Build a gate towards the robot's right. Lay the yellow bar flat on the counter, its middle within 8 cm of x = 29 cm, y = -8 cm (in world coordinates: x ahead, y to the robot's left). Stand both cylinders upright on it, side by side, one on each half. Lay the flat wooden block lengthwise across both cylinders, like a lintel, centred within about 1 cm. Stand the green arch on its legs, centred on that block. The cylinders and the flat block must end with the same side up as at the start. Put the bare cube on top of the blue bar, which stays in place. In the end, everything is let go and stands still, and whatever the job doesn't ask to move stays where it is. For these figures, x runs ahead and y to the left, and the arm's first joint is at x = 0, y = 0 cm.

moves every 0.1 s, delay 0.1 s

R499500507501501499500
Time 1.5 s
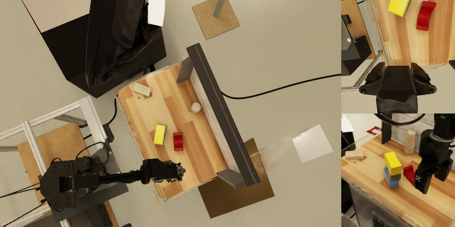C585 R497776226492599486403489480052

R497500513501501497500
R495500525502506497500
R493500533504510497500
R493500534504509497500
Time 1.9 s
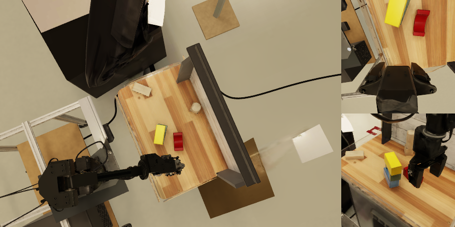C585 R496776232494599489401493488052

R494500529503508497500
R495500523503507498500
R496500514502503499500
R497500511502503499500
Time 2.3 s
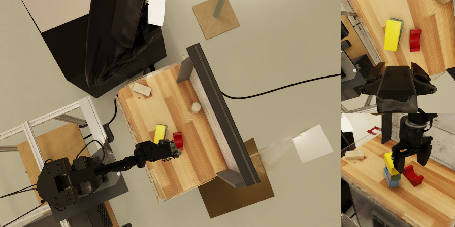C585 R495776242496600494400496499052

R497500512502504498500
R496501512502503498500
R496501510
R497500508501502499500
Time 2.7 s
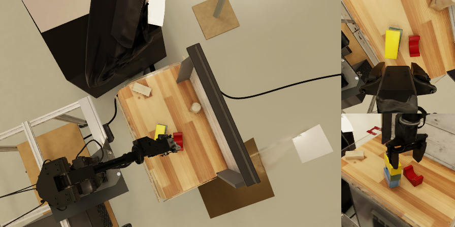C585 R494777247498600496400498505052

R497500508501503499500
R497500508
R497500508501501499500
R498500505
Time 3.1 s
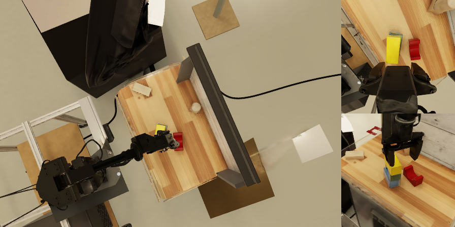C585 R493777250500600498400500508052

R498500502
hold
hold
hold
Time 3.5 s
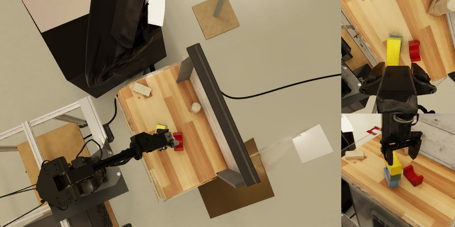C585 R493777250500600498400500508052

hold
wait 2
R497501507501502500500
R495502514501504500500
R494509515501504500500
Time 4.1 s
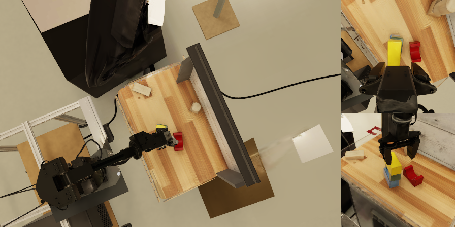C585 R492777252500600499401500511052

R495514512501504500500
R496513507501503501500
R497513503
R499513501
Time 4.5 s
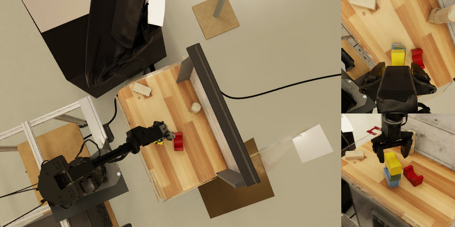C585 R491780257502600502401502516052

R499512500
R499509500
R499508499
R499509500
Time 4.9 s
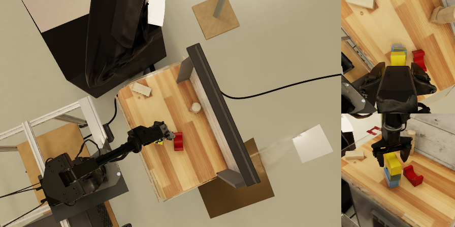C585 R491784257502600502401502516052

R499509499
R499507499
R500502500499500501466
R500499500499500501466
